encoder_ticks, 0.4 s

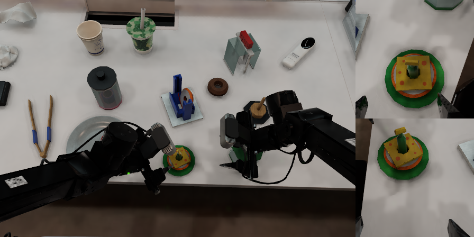R joints 12 90 51 -35 -43 -69, 272 -135 73, 4 69 -72, 100 -7 -1, 79. L joints -43 85 38 4 12 16, 255 25 66, 36 -64 -68, -89 -46 -4, 67. Camera 8 -6 737, 47 -1 -88, 1 -100 2
2182,3074,2623,1651,1561,1264,79,1558,3013,2478,2096,2186,2234,67

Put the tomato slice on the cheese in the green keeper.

2182,3074,2623,1651,1561,1264,80,1707,2919,2443,1983,2296,2347,67
